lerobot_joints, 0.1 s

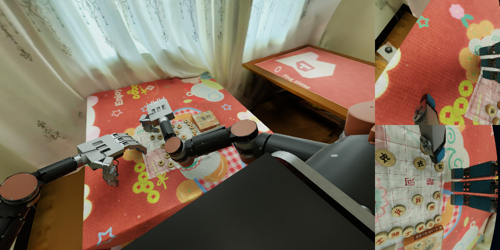R joints 155 -101 -15 47 -16 -75 -78, 679 -186 40, 2 -13 -99, -72 68 -11, 30, tips -99 -65 136, -96 -107 133, -71 -124 130, -44 -138 126. L joints -128 -91 -57 63 -74 -45 -115, 526 47 32, -3 24 -97, 78 -60 -17, 145, tips -104 36 147, -159 208 125, -127 221 126, -95 234 127. Torso joints 420. Base. Head -32 46. Camera 120 -32 613, 60 -36 -72, -52 -85 0
{"right_j1.pos": 154.5, "right_j2.pos": -100.7, "right_j3.pos": -14.8, "right_j4.pos": 47.3, "right_j5.pos": -16.2, "right_j6.pos": -74.9, "right_j7.pos": -77.9, "right_grip.pos": 21, "right_thumb_x.pos": -98.6, "right_thumb_y.pos": -65.1, "right_thumb_z.pos": 136.1, "right_index_x.pos": -96.5, "right_index_y.pos": -107.3, "right_index_z.pos": 133.2, "right_middle_x.pos": -70.8, "right_middle_y.pos": -123.6, "right_middle_z.pos": 129.9, "right_ring_x.pos": -44.3, "right_ring_y.pos": -138.3, "right_ring_z.pos": 125.8, "left_j1.pos": -128.4, "left_j2.pos": -91.1, "left_j3.pos": -56.7, "left_j4.pos": 62.6, "left_j5.pos": -73.8, "left_j6.pos": -45.4, "left_j7.pos": -115.4, "left_grip.pos": 100, "left_thumb_x.pos": -103.8, "left_thumb_y.pos": 35.7, "left_thumb_z.pos": 147.2, "left_index_x.pos": -159.3, "left_index_y.pos": 208.1, "left_index_z.pos": 124.7, "left_middle_x.pos": -126.5, "left_middle_y.pos": 221.0, "left_middle_z.pos": 126.4, "left_ring_x.pos": -94.6, "left_ring_y.pos": 234.4, "left_ring_z.pos": 126.8, "t1.pos": 419.9, "forward.pos": 0.0, "left.pos": 0.0, "turn_left.pos": 0.0, "pan.pos": -32.0, "tilt.pos": 46.0}

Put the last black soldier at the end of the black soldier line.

{"right_j1.pos": 154.8, "right_j2.pos": -100.8, "right_j3.pos": -14.3, "right_j4.pos": 48.2, "right_j5.pos": -15.9, "right_j6.pos": -75.6, "right_j7.pos": -79.4, "right_grip.pos": 32, "right_thumb_x.pos": -98.7, "right_thumb_y.pos": -63.0, "right_thumb_z.pos": 137.4, "right_index_x.pos": -100.4, "right_index_y.pos": -113.2, "right_index_z.pos": 136.4, "right_middle_x.pos": -74.6, "right_middle_y.pos": -129.6, "right_middle_z.pos": 133.2, "right_ring_x.pos": -47.8, "right_ring_y.pos": -144.4, "right_ring_z.pos": 129.3, "left_j1.pos": -128.5, "left_j2.pos": -91.1, "left_j3.pos": -56.7, "left_j4.pos": 62.7, "left_j5.pos": -73.6, "left_j6.pos": -45.5, "left_j7.pos": -115.8, "left_grip.pos": 100, "left_thumb_x.pos": -104.3, "left_thumb_y.pos": 35.5, "left_thumb_z.pos": 147.2, "left_index_x.pos": -159.2, "left_index_y.pos": 208.0, "left_index_z.pos": 124.9, "left_middle_x.pos": -126.8, "left_middle_y.pos": 221.5, "left_middle_z.pos": 126.1, "left_ring_x.pos": -94.7, "left_ring_y.pos": 234.6, "left_ring_z.pos": 126.7, "t1.pos": 419.9, "forward.pos": 0.0, "left.pos": 0.0, "turn_left.pos": 0.0, "pan.pos": -32.0, "tilt.pos": 46.0}
